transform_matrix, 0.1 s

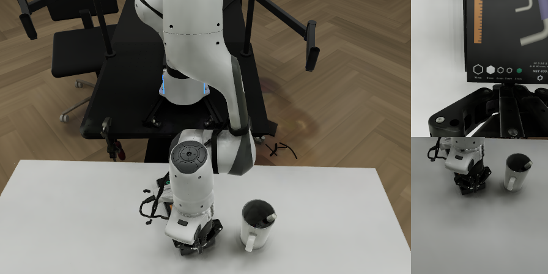R 568 48 38, 9 4 -100, -36 93 1, 0. Camera 913 56 827, -68 1 -73, 2 100 0
matrix: -0.928 -0.362 0.086 0.568 -0.360 0.932 0.040 0.048 -0.095 0.006 -0.995 0.038; gripper: 0.000

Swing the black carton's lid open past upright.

matrix: -0.935 -0.353 -0.016 0.544 -0.353 0.936 -0.007 0.041 0.017 -0.001 -1.000 0.066
